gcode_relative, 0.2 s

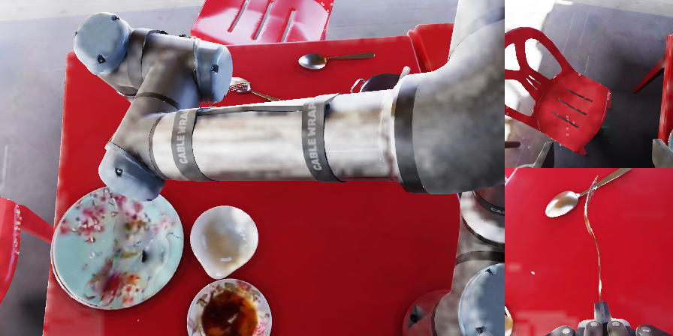R 509 -98 89, 14 -32 -94, -96 -26 -5, 2. L 373 439 430, 47 -1 -88, 0 -100 1, 88. Camera 1 -5 875, 42 -19 -89, -35 -93 4

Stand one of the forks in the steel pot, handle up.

T1 G91 G1 X8.0 Y-44.3 Z31.4 A3.8 B-0.6 C-10.9 S0.0
T2 G91 G1 X0.0 Y0.0 Z0.0 A0.0 B0.0 C0.0 S87.6
